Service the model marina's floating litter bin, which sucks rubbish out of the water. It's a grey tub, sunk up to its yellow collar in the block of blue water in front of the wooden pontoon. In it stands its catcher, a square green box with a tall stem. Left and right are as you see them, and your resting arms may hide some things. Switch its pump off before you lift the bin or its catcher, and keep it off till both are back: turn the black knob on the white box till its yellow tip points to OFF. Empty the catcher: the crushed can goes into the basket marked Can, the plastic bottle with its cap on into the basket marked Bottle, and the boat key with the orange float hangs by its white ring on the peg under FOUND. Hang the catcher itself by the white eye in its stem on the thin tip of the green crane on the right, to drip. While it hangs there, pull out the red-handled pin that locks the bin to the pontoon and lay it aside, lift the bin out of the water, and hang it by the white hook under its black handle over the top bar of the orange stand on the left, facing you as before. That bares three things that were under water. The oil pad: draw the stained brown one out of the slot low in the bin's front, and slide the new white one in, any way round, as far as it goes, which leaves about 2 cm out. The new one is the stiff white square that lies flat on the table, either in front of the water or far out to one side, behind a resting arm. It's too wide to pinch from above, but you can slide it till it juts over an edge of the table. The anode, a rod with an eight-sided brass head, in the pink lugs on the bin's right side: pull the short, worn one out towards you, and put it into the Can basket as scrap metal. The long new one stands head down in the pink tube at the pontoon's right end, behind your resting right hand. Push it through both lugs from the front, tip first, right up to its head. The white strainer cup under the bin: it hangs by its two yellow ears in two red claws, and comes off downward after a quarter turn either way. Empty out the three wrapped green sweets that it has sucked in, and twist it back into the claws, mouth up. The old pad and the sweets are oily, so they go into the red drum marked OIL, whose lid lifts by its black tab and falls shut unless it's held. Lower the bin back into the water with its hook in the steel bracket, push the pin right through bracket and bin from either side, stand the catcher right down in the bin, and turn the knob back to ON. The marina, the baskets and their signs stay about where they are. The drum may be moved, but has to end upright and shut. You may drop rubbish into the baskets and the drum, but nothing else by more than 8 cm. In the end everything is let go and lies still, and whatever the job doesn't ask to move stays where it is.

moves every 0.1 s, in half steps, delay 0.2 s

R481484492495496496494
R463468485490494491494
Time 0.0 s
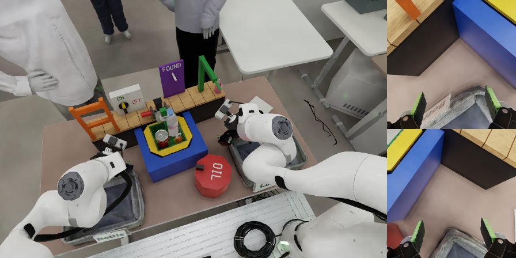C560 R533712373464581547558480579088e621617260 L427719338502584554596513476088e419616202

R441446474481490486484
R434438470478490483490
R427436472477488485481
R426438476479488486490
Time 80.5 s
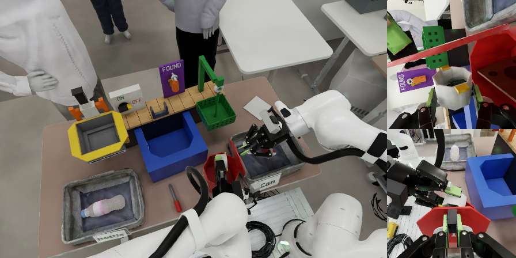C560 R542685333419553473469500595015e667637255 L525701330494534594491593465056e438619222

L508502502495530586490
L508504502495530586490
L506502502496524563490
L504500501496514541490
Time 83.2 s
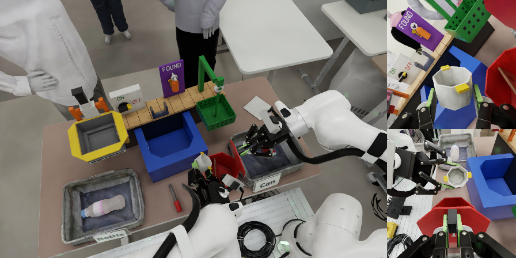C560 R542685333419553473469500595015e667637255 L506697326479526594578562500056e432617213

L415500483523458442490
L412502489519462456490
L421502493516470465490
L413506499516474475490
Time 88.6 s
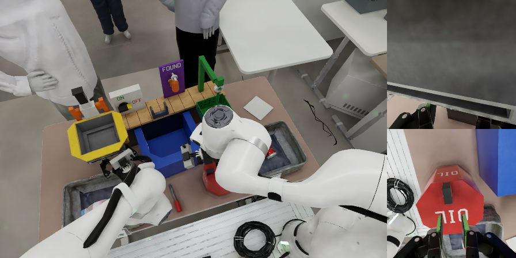C560 R527703329506600503478498598032e622617263 L419702345429505570570500571056e427617220

R524492511494512521500 L499498498498478499490
R539488516495512524500 L502498501500474500490
R533490508497508518500 L503502503500480500490
R515494505498506514500 L500500500498484499490
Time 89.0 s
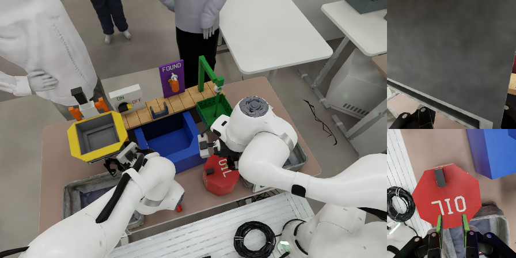C560 R536701332489599500487499599032e633620257 L419702346416504554554500584056e430619230

R514498508497504512500 L501496498498488499490
R515496506497504510500 L502498501500490500490
R508496502500504508500 L502502501500492500490
R507496504500504508500 L500500500500492500490
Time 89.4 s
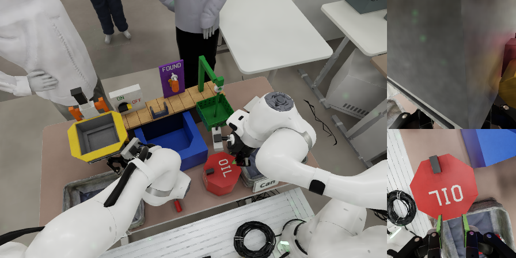C560 R540700334482598499491500600032e640622253 L419702345411504546546500589056e432621236

R509498505498504508500 L502500501500492500490
R510498503498502508500 L502500501498492499490
L501500498498478499490
L501500498501466498490
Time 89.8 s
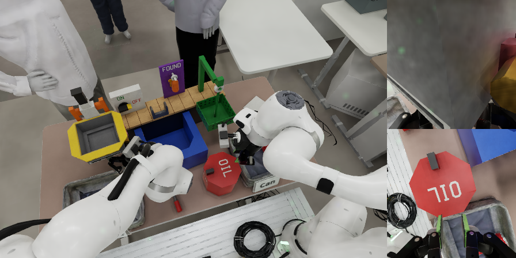C560 R542699334478597499493500600032e642623251 L419702345409504542542500591056e433623240

R496500501 L503502503500460500490
R496500501 L504502501498460499490
L502500499499460498490
L502500499499460498490
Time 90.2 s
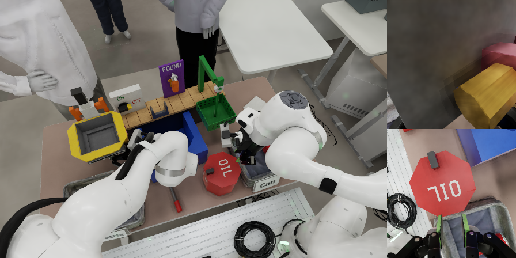C560 R542699334476597499494500600032e643624251 L419702345401504515515500599056e437630252

L501500502500478500490
L503500503
hold
hold
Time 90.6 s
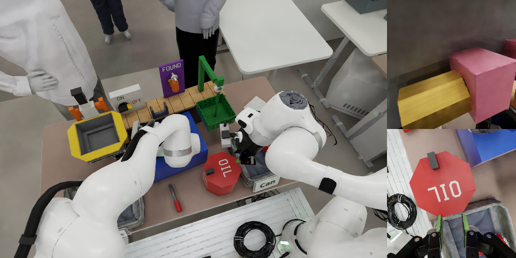C560 R542699334476597499494500600032e643624251 L419702345400504497497500600056e440637260

hold
hold
hold
hold
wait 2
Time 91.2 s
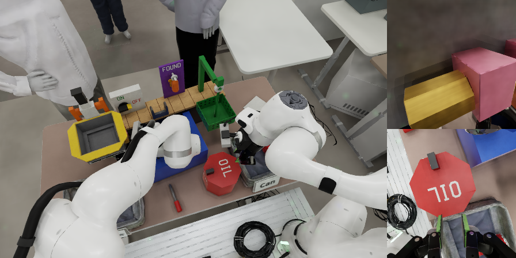C560 R542699334476597499494500600032e643624251 L419702345400504498498500600056e440637260

hold
R493490523500506506500 L500500500500500500514
R485480545503512511500 L500500500500500500514
R478470575503516518500 L500500500500500500514
R473466584503518520500 L500500500500500500508
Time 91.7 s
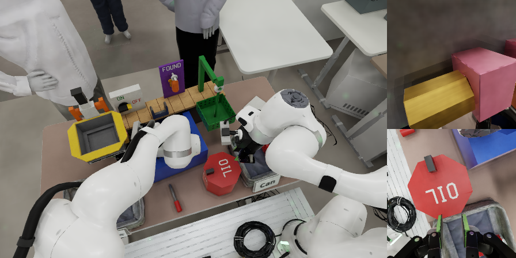C560 R541697338473596500497499600032e643623252 L419702345400505498498500600059e440636260

R475462593504520522500 L523498500
R476464589504520522500 L546498501
R478468589504518522500 L577496500
R483472593502516521500 L590498499
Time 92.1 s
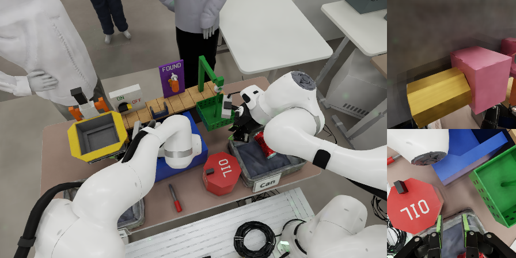C560 R536690356459591508512497599032e637620258 L422702345400505499499500600070e441637260

R486478596502514521500 L589492501493498502500
R493482596505514520500 L583488501487500502500
R500488598505512520500 L557476498469504507487
R503492597505510520500 L537464494450510513487
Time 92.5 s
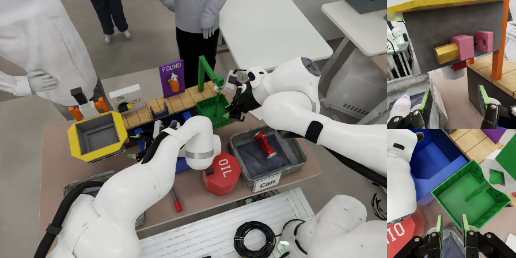C560 R533684379445582517527497596032e631618267 L442701345400504500500505600070e450643262

R509498598505508520500 L519458493442512512480
R511500597505506520500 L512456493440514512489
R513500598505506520500 L509460492440514514482
R514500600505506518500 L510468493440516514492
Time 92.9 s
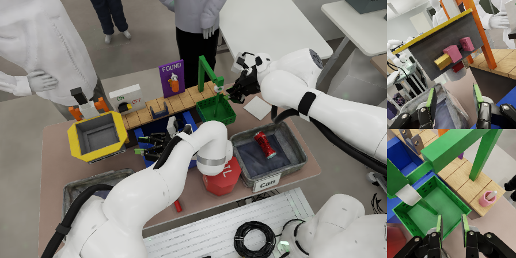C560 R535683398437574524533498594032e624617276 L448694344400498507505541591052e452643260

R508502573502504513500 L510476493440516514489
R502500549502502509500 L510476495440516514500
R499496516 L510482493440516514500
R499496502 L510488493440514514500
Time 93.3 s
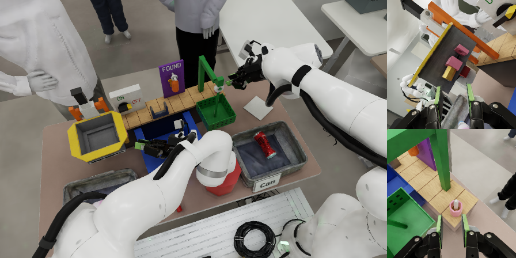C560 R538684416430566529538500593032e615618285 L451688342402494520508578562036e450636253

R499498496 L510490493438514513500
L510492495438514511500
L506494495456512508500
L504496495474508505500
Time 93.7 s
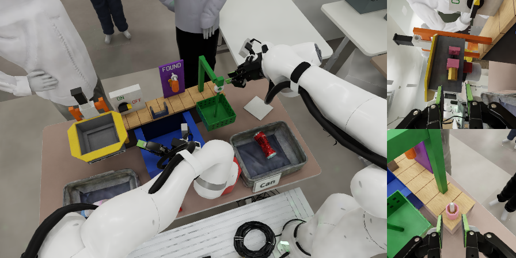C560 R537683417429565529538500593032e613618286 L454685340406498534502599512034e446630246

L500502500487502502500
hold
hold
hold
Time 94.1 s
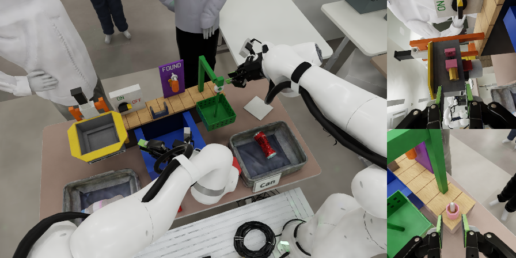C560 R537683417429565529538500593032e613618286 L454684340407500537500600500034e445627243

hold
hold
hold
hold
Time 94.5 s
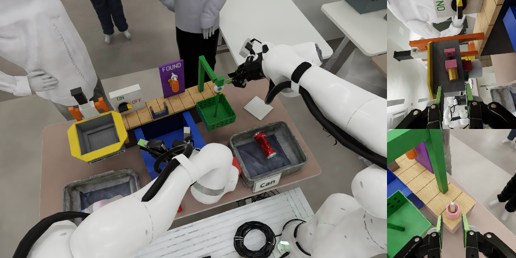C560 R537683417429565529538500593032e613618286 L454685340407500537500600499034e444627243

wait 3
R484516506 L479500506
R471526512 L463500514
R468530518 L458500517
R474520517 L469498514
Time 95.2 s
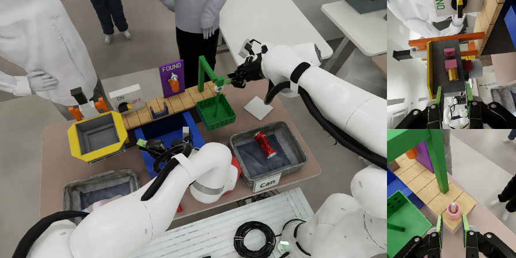C560 R536685417429565528537500593032e612618287 L452685341407500536500600500034e444627243

R483510509 L481498507
R485510508 L481500507
R485512508 L481500509
R485510508 L483498508
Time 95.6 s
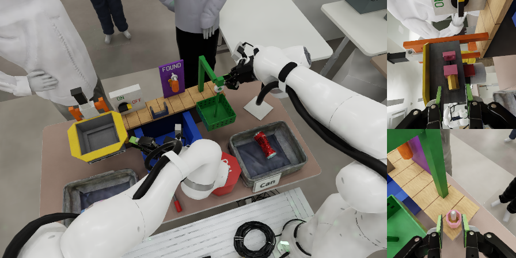C560 R531690419429565528537500593032e606619290 L445685343407500536500600500034e441626242

R487508509 L486498506
R489508509 L486498506
R492506506 L490498505
R494504505 L495498503
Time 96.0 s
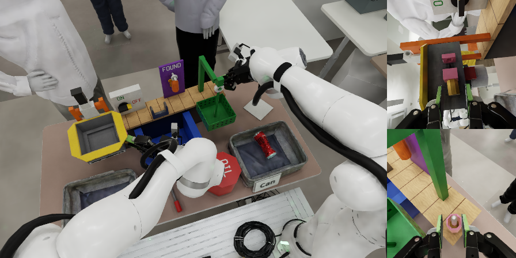C560 R529692420429565528537500593032e604620291 L442685344407500536500600500034e440625242

R494500505 L495498503
R496502505499500502468 L498498501499502502466
R497502503499500502468 L498498501500502500466
R499500504500500500471 L499498502500502500469
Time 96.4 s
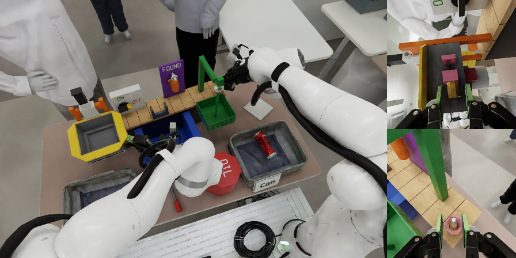C560 R528692420429565528537501593030e603620292 L441685345407500536500600500031e440625242

R499498504502500501481 L499498502500502500479
R498500501502500501490 L498502499500500500481
R498500501502500501490 L498500499500500500481
R498500501500500500490 L500500500500500500481
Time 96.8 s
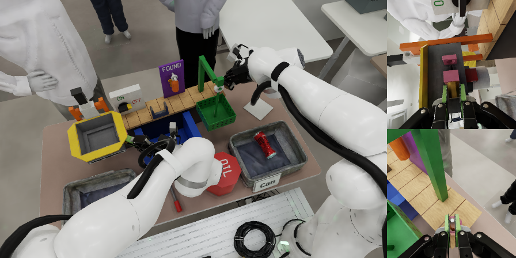C560 R528692420429565528537501593011e603620292 L441685345407500537500600500019e440625241

L500500500
hold
L500500500
hold
R499478504 L502500494
R499458502 L503500488
R500430500 L509500478
R502418499 L514498467
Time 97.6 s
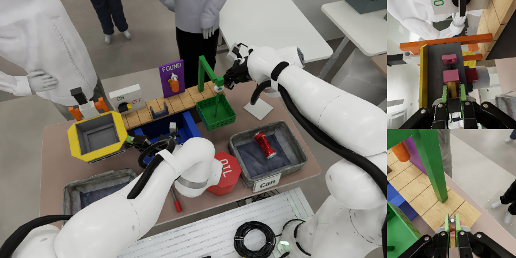C560 R528689421429565528537500593010e604620291 L442685344407500536500600500018e440625241

R502438499 L520498454
R501464498 L522498446
R500490500 L514498458
R498494499 L508498473
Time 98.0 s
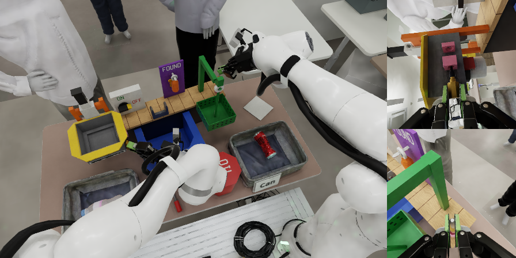C560 R528675421429565528537501593010e607619289 L446685336407500537500600500018e440624238

L528504498495510490490
L553506509489520480490
L584504519484532470490
L593506523479536465490
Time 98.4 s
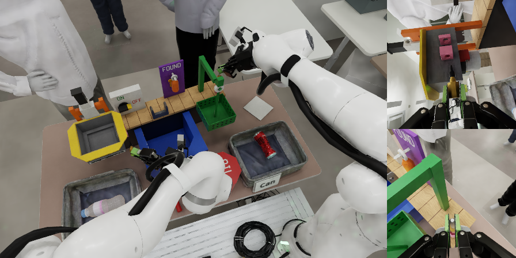C560 R528675421429565528537501593010e607619289 L453686334410508544507600496018e440622234

L600514527477538464490
L597512526479538465490
L598514527480538463490
L599512525478538462490
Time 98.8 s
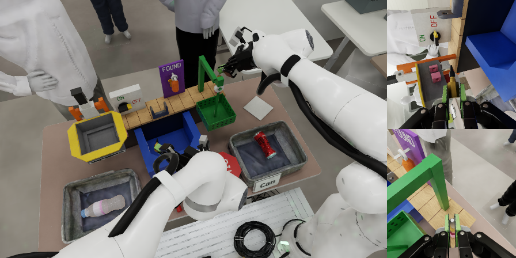C560 R528675421429565528537501593010e607619289 L475688339432538562529592475018e436619226

L601510526477538464490
L603512526479538465490
L601514526479538465490
L601514526479538465490
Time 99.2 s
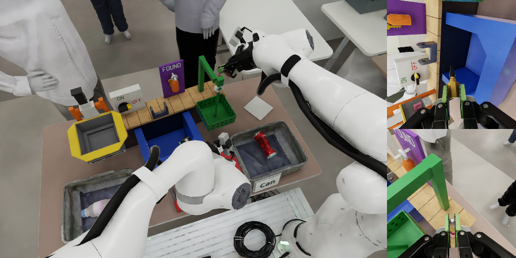C560 R528675421429565528537501593010e607619289 L498691344465564569542576451018e434618224

L603516524483536466490
L605520520486534469490
L604528514493528475490
L601530511499522481490
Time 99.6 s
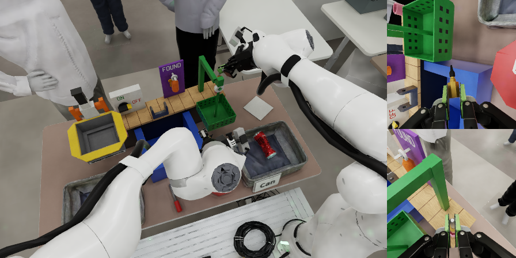C560 R528675421429565528537501593010e607619289 L521695349502577564543557431018e435620229

L601538505510512488490
L600540500517506491490
L597544495526500497490
L591548495529496500490
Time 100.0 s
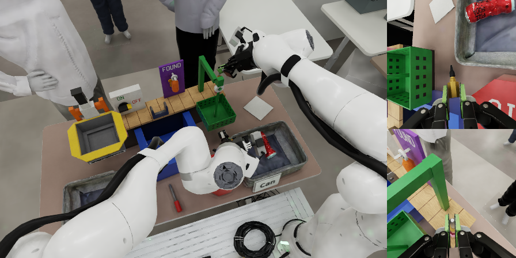C560 R528675421429565528537501593010e607619289 L542703350517573567542556428018e442625239

L588550492532492503490
L590550493535490502490
L566536496527492502490
L546522501518496501490
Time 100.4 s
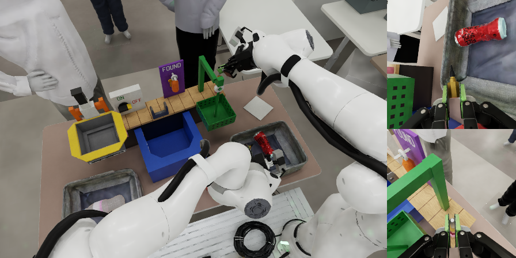C560 R528675421429565528537501593010e607619289 L558713347513559579543569442018e453632245

L512500508506500500490
L500494506
hold
hold
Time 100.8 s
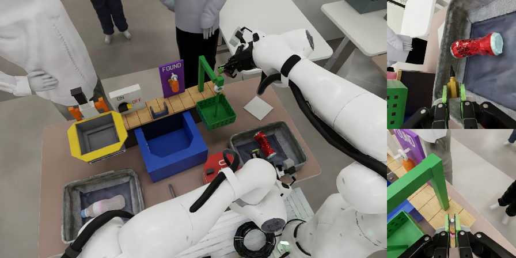C560 R528675421429565528537501593010e607619289 L566718347510551586544575451018e462639247

hold
hold
hold
hold
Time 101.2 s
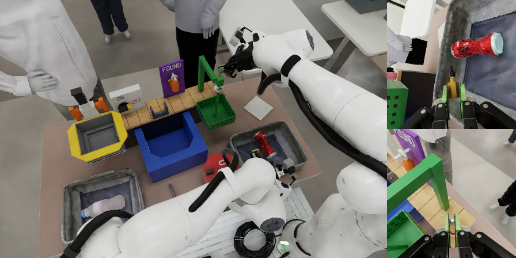C560 R528675421429565528537501593010e607619289 L566718347510551586544575450018e461638247

hold
R508496473497508503490 L500500500500500500516
R514492446494514507490 L500500500500500500516
R521488408491518510490 L500500500500500500516
R527486395488522511490 L500500500500500500508
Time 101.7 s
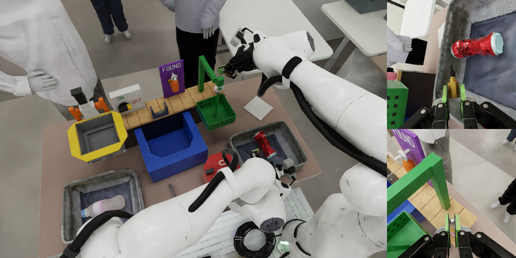C560 R529674416429564530542504591010e614618284 L566718347510551586544575450026e461638247

R530490390489526509490 L480484490507492496500
R530488392487526509490 L459468482516484494500
R527492393485524508490 L433446466525474493500
R525492395485524510490 L422440460528470490500
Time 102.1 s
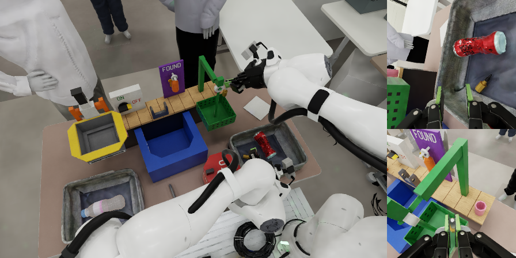C560 R534670393430560537557516581011e633619267 L562714346506546589548576457034e460636244

R509498390477524508490 L416438461531470488500
R495504388467520505490 L417440463531470488500
R469514399453514503490 L417444463528472490500
R452520409447510503490 L418444461528474491500
